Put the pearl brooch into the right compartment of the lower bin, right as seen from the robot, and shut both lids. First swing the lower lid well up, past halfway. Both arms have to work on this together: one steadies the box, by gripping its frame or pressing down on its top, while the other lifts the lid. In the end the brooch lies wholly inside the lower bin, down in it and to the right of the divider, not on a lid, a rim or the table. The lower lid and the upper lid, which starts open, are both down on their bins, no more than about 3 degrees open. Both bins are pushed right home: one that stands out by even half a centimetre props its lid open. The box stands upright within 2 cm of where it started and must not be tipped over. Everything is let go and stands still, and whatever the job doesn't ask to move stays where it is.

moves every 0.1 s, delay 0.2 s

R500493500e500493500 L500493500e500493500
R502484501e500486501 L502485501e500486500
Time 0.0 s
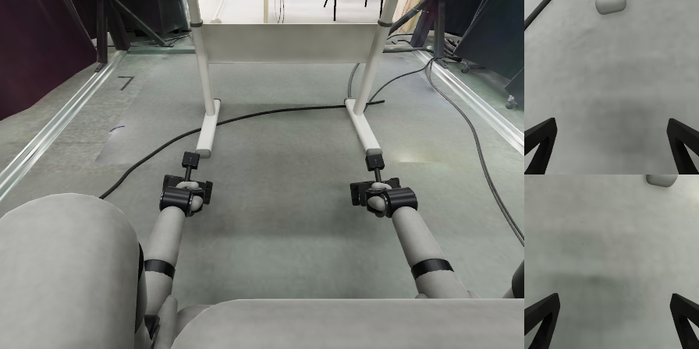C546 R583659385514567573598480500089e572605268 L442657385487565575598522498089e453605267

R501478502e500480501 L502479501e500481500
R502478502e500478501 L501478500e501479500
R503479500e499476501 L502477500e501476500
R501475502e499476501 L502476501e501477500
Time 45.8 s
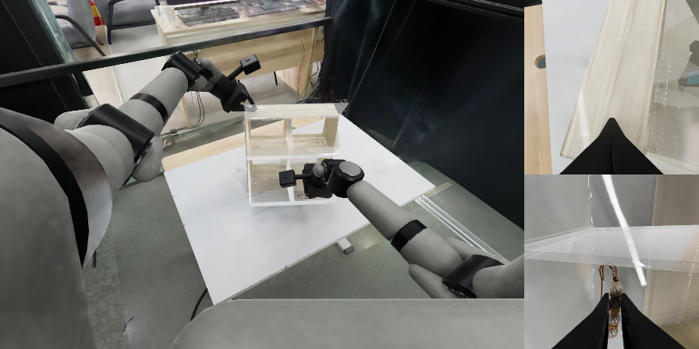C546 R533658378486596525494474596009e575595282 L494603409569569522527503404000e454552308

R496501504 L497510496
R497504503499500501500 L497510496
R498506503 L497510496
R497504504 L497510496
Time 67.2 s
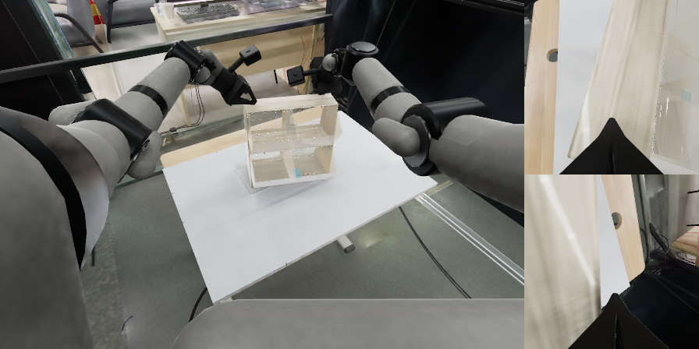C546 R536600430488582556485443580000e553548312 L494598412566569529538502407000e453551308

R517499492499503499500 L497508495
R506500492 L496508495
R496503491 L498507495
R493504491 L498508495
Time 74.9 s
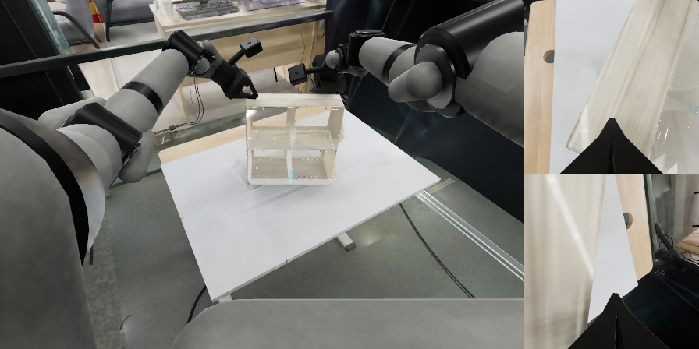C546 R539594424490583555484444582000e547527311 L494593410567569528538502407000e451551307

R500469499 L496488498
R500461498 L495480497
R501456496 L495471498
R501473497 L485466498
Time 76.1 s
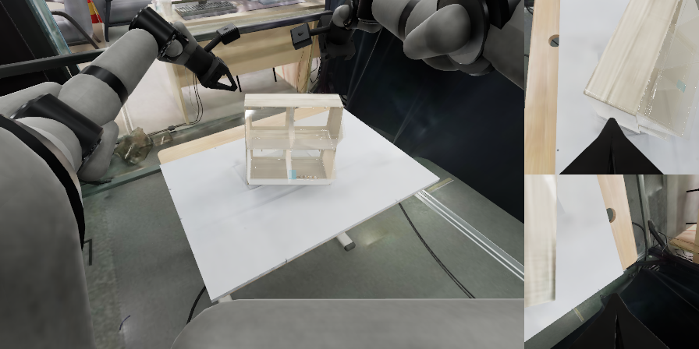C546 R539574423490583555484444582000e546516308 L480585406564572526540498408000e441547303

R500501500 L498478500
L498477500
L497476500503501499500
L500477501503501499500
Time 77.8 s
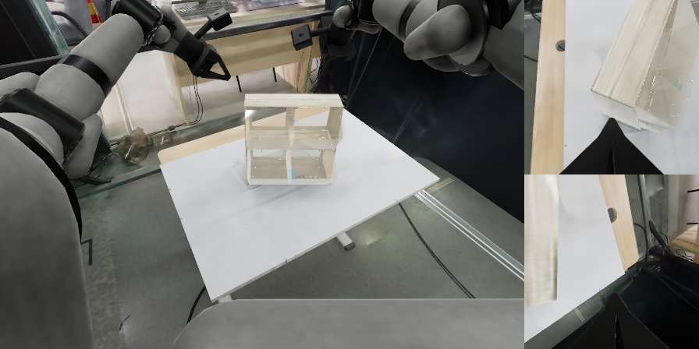C546 R539575423490583554484445582000e546516308 L478578405565571528539501408000e439544301

R499502500500500500540 L500501500500500500540
R498501500500500500540 L500501500500500500540
R499501500500500500540 L500501500500500500540
R500502500500500500530 L500501500500500500533
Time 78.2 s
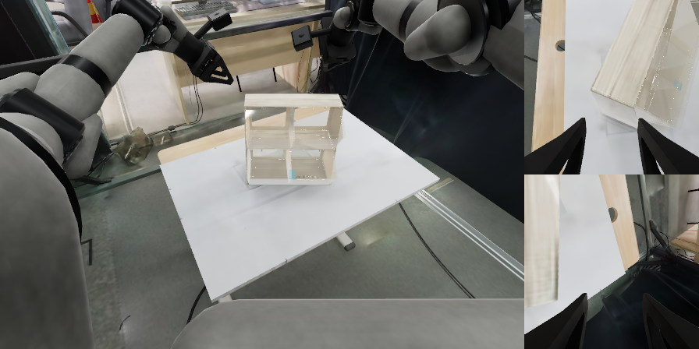C546 R539575423490583555485445582059e546516308 L478578405565571528539501408056e439544301

R500502500500500500513 L500501500500500500517
L500501500500500500506
hold
hold
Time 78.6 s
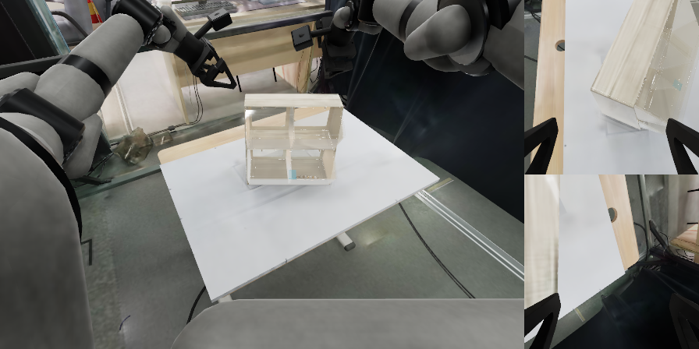C546 R539575423490583555485445582088e546516307 L478578405565571528539501408088e439544301

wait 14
B495501500
B490501500
B485501500
B482501500
B480501500
B480501500
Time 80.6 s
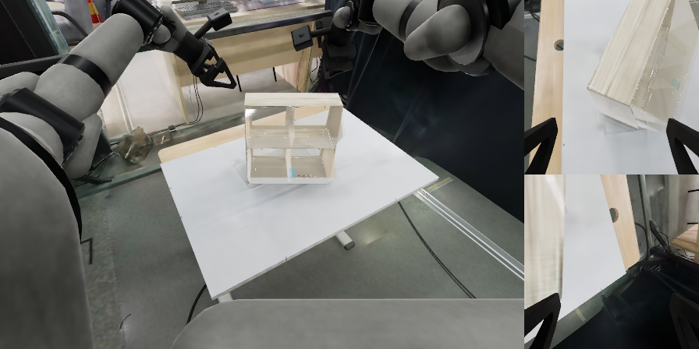C546 R539575423490583555485445582088e546516308 L478578405565571528539501408088e439544301

B480501500
B480501500
B481501500
B481501500
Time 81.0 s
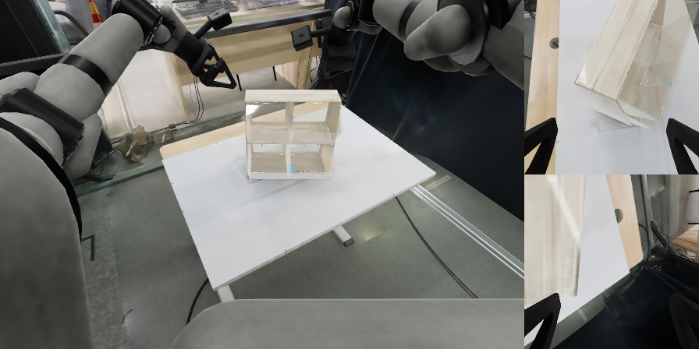C546 R539575423490583555485445582088e546516308 L478578405565571528539501408088e439544302

B481501500
B481501500
B480501500
B480501500
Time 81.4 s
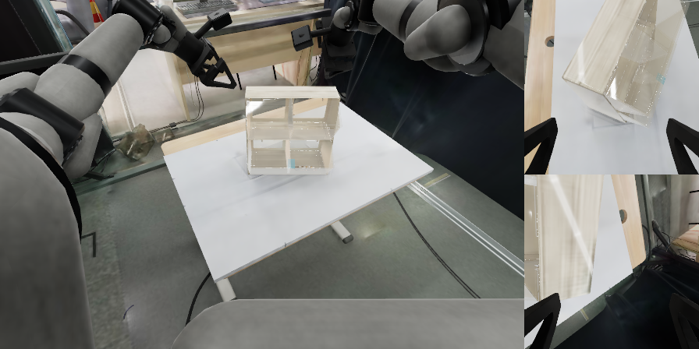C546 R539575423490583555485445582088e546516308 L478578405565571528539501408088e439544301

B480501500
B480501500
B481501500
B481501500
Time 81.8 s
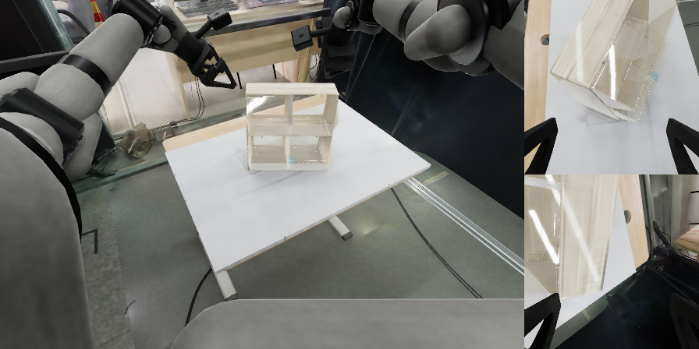C546 R539575423490583555485445582088e546516308 L478578405565571528539501408088e439544302

B481501500
B481501500
B480501500
B480501500
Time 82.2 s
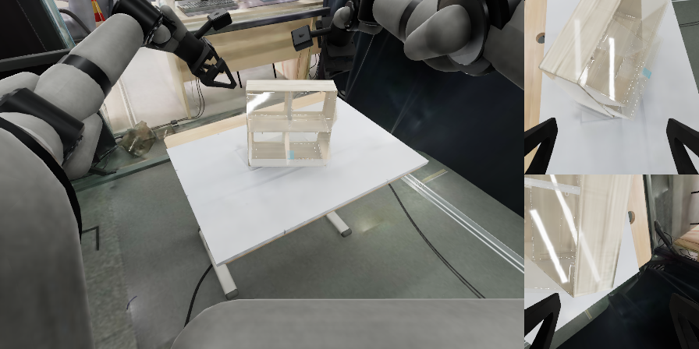C546 R539575423490583555485445582088e546516308 L478578405565571528539501408088e439544301

B480501500
B480501500
B481501500
B481501500
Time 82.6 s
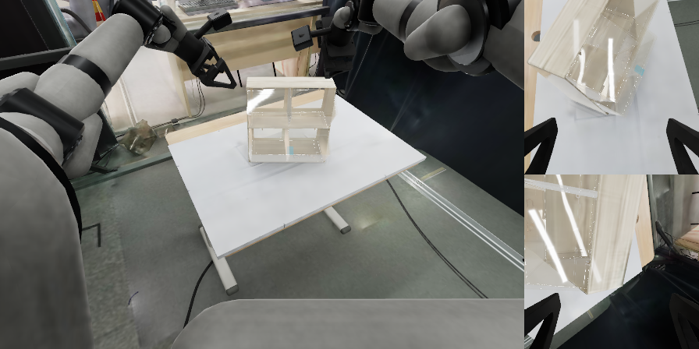C546 R539575423490583555485445582088e546516308 L478578405565571528539501408088e439544302

B481501500
B481501500
B480501500
B480501500
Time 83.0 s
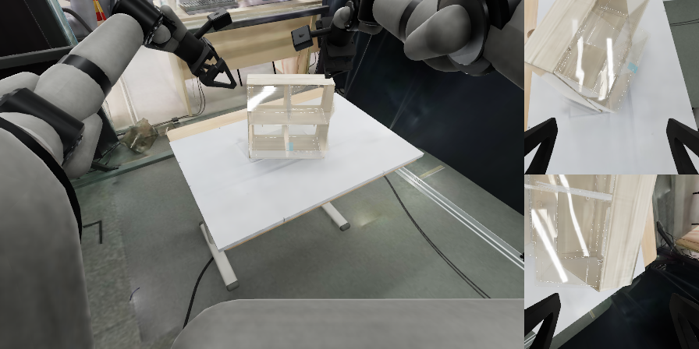C546 R539575423490583555485445582088e546516308 L478578405565571528539501408088e439544301

B480501500
B480501500
B481501500
B481501500
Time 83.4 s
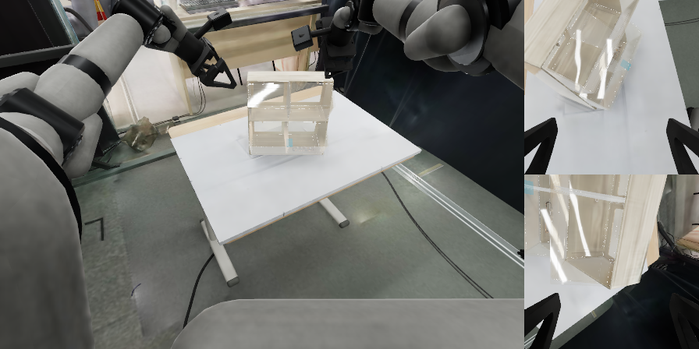C546 R539575423490583555485445582088e546516308 L478578405565571528539501408088e439544302

B481501500
B482499500
B483497500
B484495500
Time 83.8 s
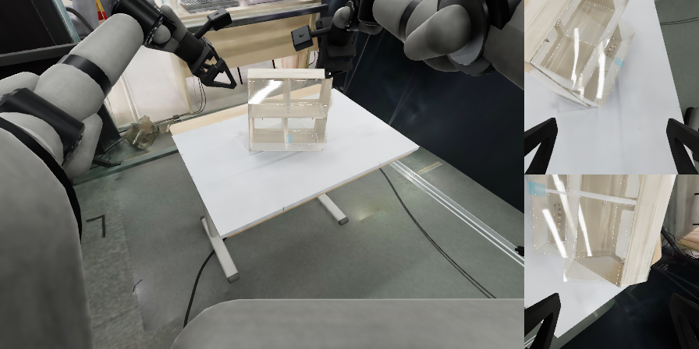C546 R539575423490583555485445582088e546516308 L478578405565571528539501408088e439544302

B484494500
B484493500
B484493500
B485493500
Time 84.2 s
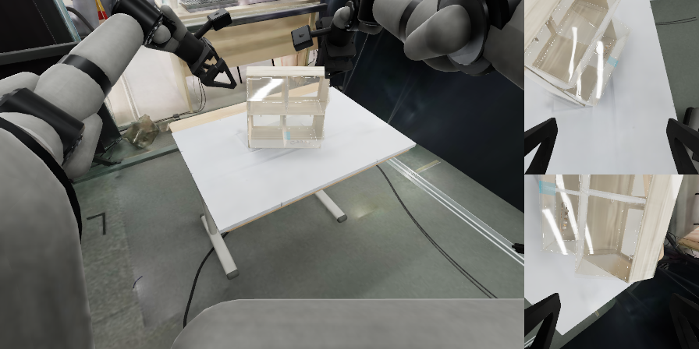C546 R539575423490583555485445582088e546516308 L478578405565571528539501408088e439544301

B485494500
B485494500
B485494500
B485493500
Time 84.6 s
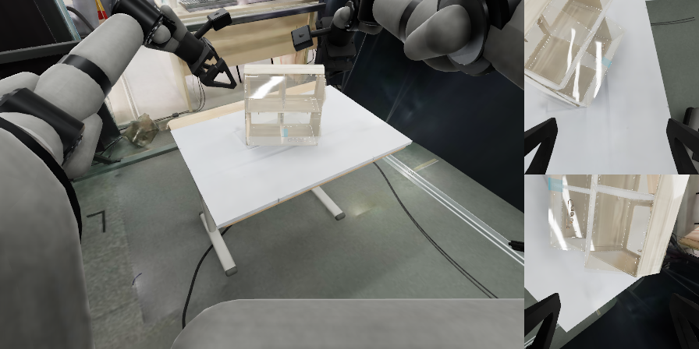C546 R539575423490583555485445582088e546516308 L478578405565571528539501408088e439544301

B485493500
B485493500
B485493500
B485493500
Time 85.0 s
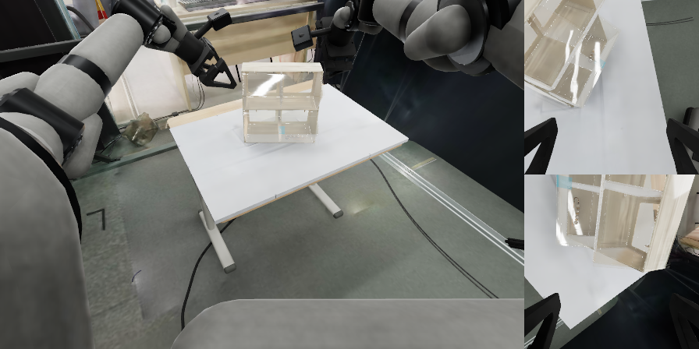C546 R539575423490583555485445582088e546516308 L478578405565571528539501408088e439544301

B485493500
B485493500
B489495500
B492498500
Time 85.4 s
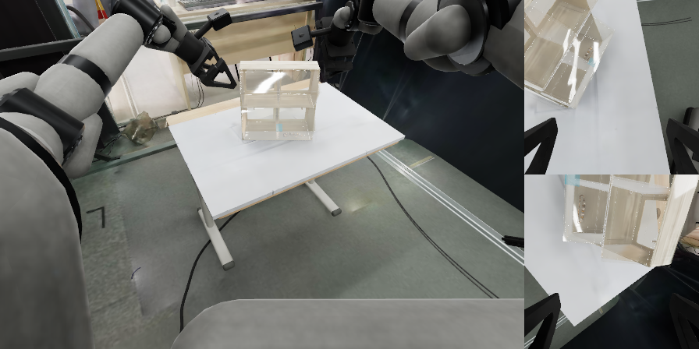C546 R539575423490583555485445582088e545516308 L478578405565571528539501408088e438544302

hold
hold
hold
hold
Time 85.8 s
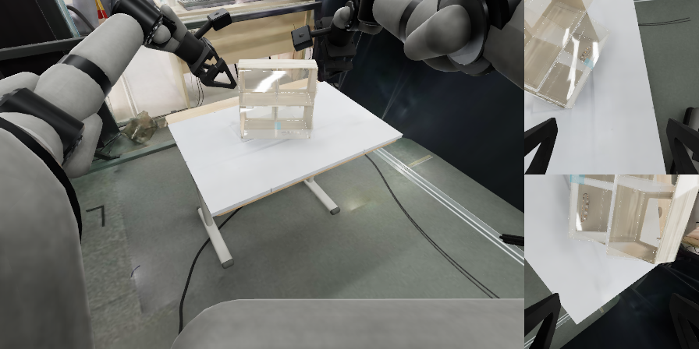C546 R539575423490583555485445582088e546516308 L478578405565571528539501408088e439544301

hold
hold
hold
hold
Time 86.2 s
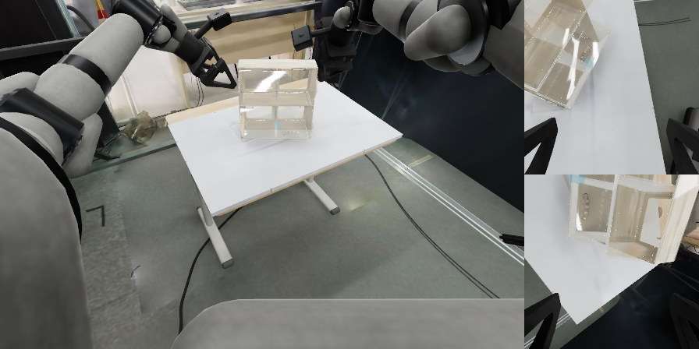C546 R539575423490583555485445582088e546516308 L478578405565571528539501408088e439544301

hold
hold
hold
hold
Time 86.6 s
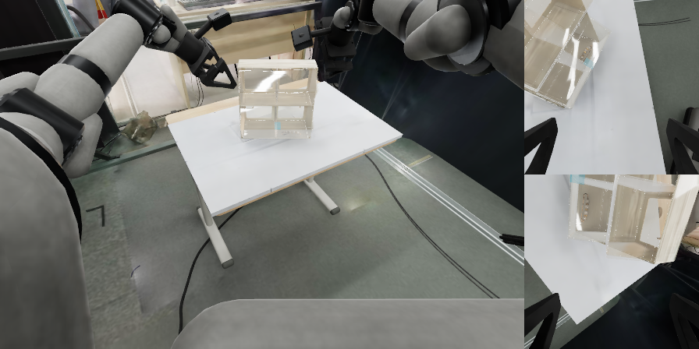C546 R539575423490583555485445582088e546516308 L478578405565571528539501408088e439544301

hold
hold
hold
hold
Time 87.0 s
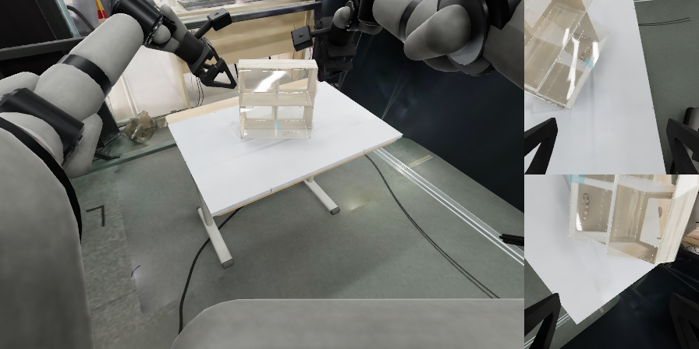C546 R539575423490583555485445582088e546516308 L478578405565571528539501408088e439544301

done
